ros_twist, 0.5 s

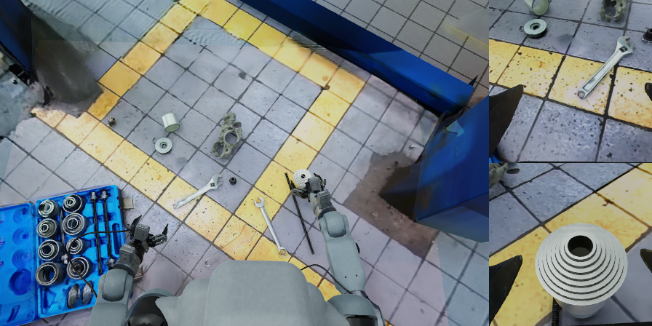R 521 -218 121, 77 26 -58, 32 -95 0, 101. L 304 347 235, 80 -19 -58, -25 -97 -4, 101. Camera 67 28 1577, 33 0 -94, 3 -100 1

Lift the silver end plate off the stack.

right_twist: {linear: {x: 0.001, y: 0.001, z: 0.000}, angular: {x: 0.00, y: 0.00, z: 0.01}}
right_gripper: {position: 0.033}
left_twist: {linear: {x: 0.000, y: 0.000, z: 0.000}, angular: {x: 0.00, y: 0.00, z: 0.00}}
left_gripper: {position: 0.101}
